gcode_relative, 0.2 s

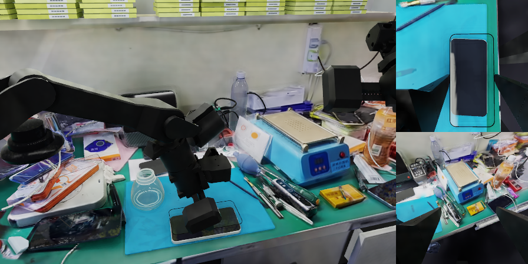R 351 -309 293, 76 0 -65, 1 -100 2, 86. L 338 -46 46, 12 -32 -94, -95 -33 0, 67. Camera -71 -80 453, 88 10 -46, 12 -99 0

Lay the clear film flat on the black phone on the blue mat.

T1 G91 G1 X0.0 Y0.0 Z0.0 A0.0 B0.0 C0.0 S86.0
T2 G91 G1 X1.4 Y0.8 Z-7.5 A0.0 B0.1 C0.3 S59.9
